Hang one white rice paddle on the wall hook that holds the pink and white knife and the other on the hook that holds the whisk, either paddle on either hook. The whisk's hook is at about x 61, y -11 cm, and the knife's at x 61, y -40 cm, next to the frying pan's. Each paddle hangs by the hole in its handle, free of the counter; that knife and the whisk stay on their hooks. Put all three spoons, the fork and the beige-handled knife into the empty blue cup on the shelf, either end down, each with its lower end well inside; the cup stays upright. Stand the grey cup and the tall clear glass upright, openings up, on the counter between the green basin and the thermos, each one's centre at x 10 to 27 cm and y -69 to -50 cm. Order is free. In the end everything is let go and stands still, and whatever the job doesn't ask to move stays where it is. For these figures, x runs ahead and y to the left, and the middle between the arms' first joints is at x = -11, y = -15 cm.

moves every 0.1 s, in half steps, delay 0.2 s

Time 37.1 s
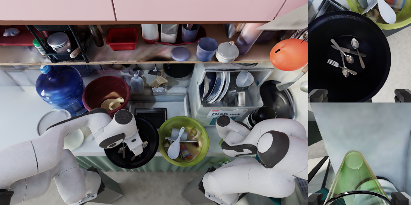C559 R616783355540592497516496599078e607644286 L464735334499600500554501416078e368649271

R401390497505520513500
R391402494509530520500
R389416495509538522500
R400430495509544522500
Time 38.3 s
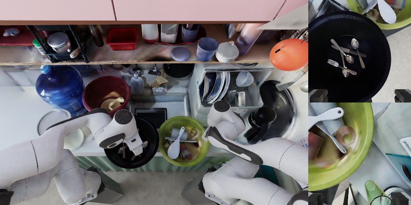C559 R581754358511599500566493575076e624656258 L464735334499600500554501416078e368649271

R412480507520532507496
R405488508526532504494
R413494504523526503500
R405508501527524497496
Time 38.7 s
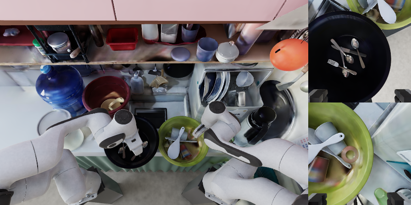C559 R569749360507599511580488559059e625657259 L464735334499600500554501416078e368649271

R401518503530522494493
R412522503527518491500
R412534503528522488496
R409544502530526489493e396440572
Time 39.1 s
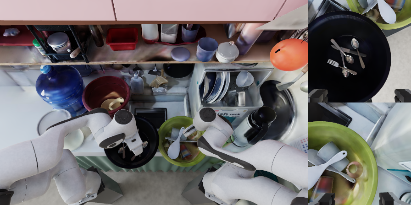C559 R557748360509596526586479547058e620654261 L464735334499600500554501416078e368649271

R425540503523522492500e411450566
R429548502523528497500
R431554501522536501493
R435560500524544505495
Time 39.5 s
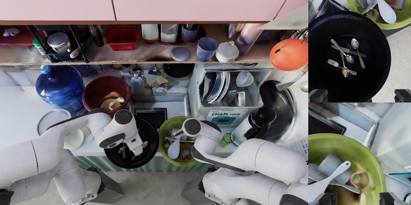C559 R547752359516591538589470533051e609648266 L464735334499600500554501416078e368649271

R439570495522548510495
R449576491518548516494
R454578489513550521493
R461580486510550524506
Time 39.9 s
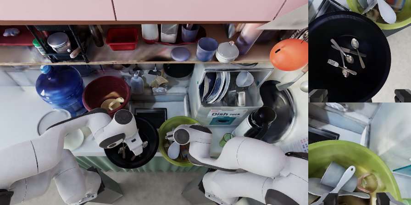C559 R541759358522586546595471508029e598644271 L464735334499600500554501416078e368649271

R464578483509550527500
R470560487504536520500
R470556487503534518500
R471552488503532518500
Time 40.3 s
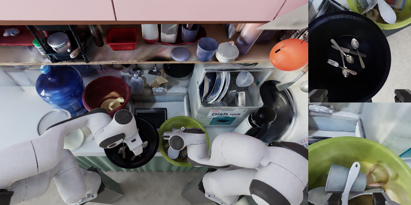C559 R539768356523585547597482484035e588642278 L464735334499600500554501416078e368649271

R471550488505530517500
R473542488502522514500
R476538489499518513500
R476534489498516512500
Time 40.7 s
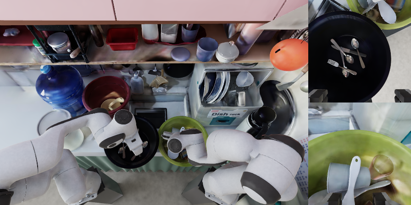C559 R538773355524585547595490469035e582642282 L464735334499600500554501416078e368649271

R478532490500518511500
R477528488501518513500e417522459
R481522491503518512500
R483518492505516511500
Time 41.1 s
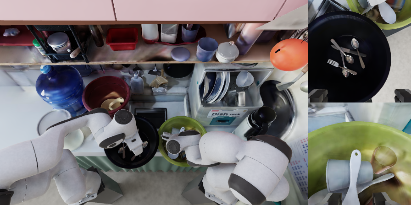C559 R537778353524586545592494462035e573644281 L464735334499600500554501416078e368649271

R485514491504512509500e448522455
R487510490503508507500e463518464
R490506491502504506500
R491502493
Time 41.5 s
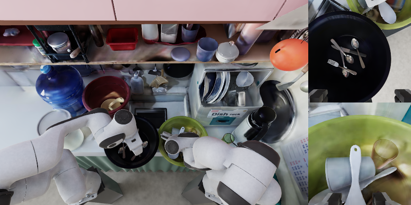C559 R536780353525586545589498455035e566646277 L464735334499600500554501416078e368649271

R489502494
R487504495
R489504494
R492502497
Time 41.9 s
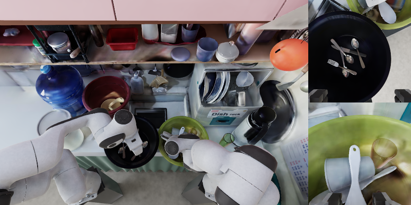C559 R536780353524586545589499454035e564647274 L464735334499600500554501416078e368649271

R497500497
hold
hold
hold
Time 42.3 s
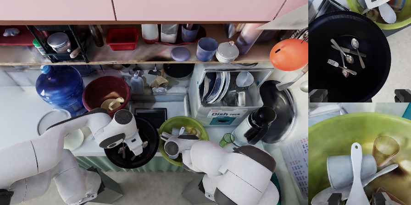C559 R535781352523586545589499455035e563647274 L464735334499600500554501416078e368649271

R502510504
R504522509
R508530514e438524502
R509534520e426532499
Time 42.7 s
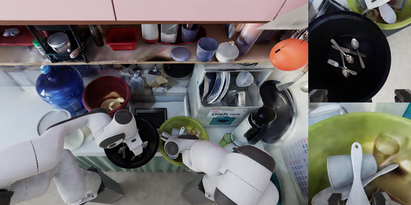C559 R535782352523586545589499455035e561648274 L464735334499600500554501416078e368649271

R508532523
R506532525
R502522521
R499518522e446534490
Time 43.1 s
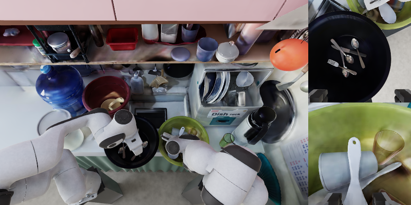C559 R537787354523587544589499455035e552652275 L464735334499600500554501416078e368649271

R495516519e450532491
R495516519
R495512515
R496512517
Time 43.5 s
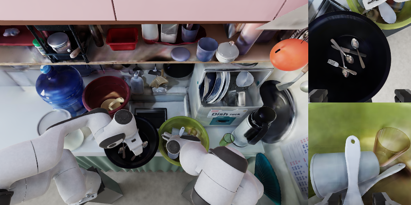C559 R538790355523587544589499454035e546655275 L464735334499600500554501416078e368649271

R494512516
R492514517e468524501
R493514518e465526500
R491510515
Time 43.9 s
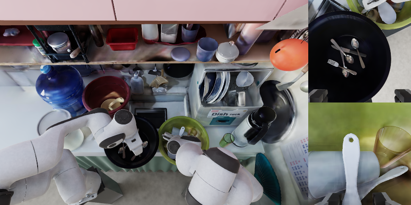C559 R539793357524587544589499454035e541658275 L464735334499600500554501416078e368649271

R491506510
R491502508
R487500505
R487500505
